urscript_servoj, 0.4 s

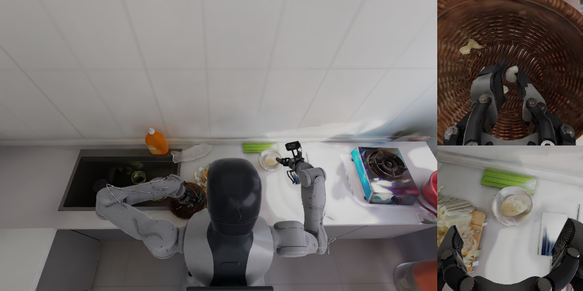R joints -77 -51 112 -124 -38 -3 79, 459 -352 292, 78 20 -59, 24 -97 -2, 121. L joints -1 -28 29 -115 54 -41 -25, 267 198 51, -11 -31 -94, -94 34 -1, 13. Camera -147 36 1379, 53 -1 -85, -1 -100 0
servoj([-1.3525, -0.8976, 1.9465, -2.1708, -0.6626, -0.0502, 1.3768]) # right
rq_move(0) # right
servoj([-0.0250, -0.4952, 0.5139, -2.0011, 0.9499, -0.7119, -0.4374]) # left
rq_move(227) # left

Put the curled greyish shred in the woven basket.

servoj([0.0395, -0.5326, 0.5314, -1.9504, 1.0135, -0.6671, -0.3911]) # left
rq_move(202) # left
